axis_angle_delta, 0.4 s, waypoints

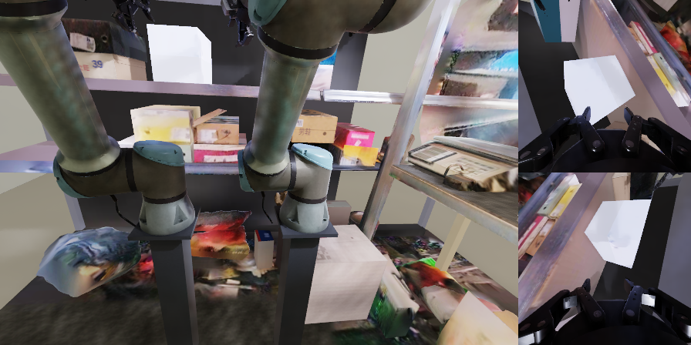R 396 19 181, 86 29 -42, 29 39 87, 72. L 389 343 186, 81 -20 -55, -42 45 -79, 72. Camera -565 -1 -2, 93 -10 -36, -8 -100 5

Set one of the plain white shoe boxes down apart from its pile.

right position: 0.0 2.7 -0.6; rotation: 0.94 0.07 -0.35 5.1; gripper: 7.2
left position: -0.2 1.1 -0.7; rotation: -0.93 0.11 0.36 5.6; gripper: 7.2
